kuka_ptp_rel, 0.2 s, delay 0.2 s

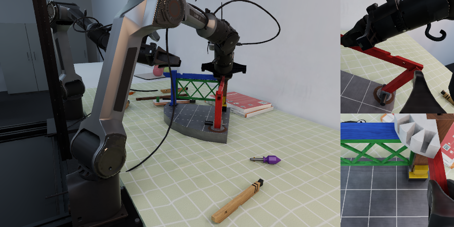R joints 19 112 -95 38 38 -54, 487 -42 172, 48 52 -70, 74 -67 0, 10. L joints -60 86 -51 -45 -26 18, 289 -53 250, 75 -63 -17, -57 -76 32, 29. Camera -46 -676 337, 42 84 -34, 89 -45 0

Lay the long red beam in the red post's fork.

R: PTP_REL {A1 0.36, A2 1.02, A3 -1.66, A4 -0.74, A5 0.28, A6 1.05}
R: GRIP(0.0)
L: GRIP(30.3)
